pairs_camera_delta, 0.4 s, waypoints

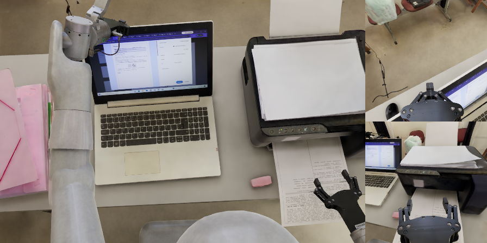R 381 150 957, -28 -77 57, 96 -26 11, 71. L -173 -278 1067, 25 -37 90, 93 35 -11, 0. Camera 1147, 0 -31 -95

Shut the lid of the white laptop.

L: position x=+4 y=+50 z=-43 rotation rx=+3.5 ry=+4.8 rz=+8.7
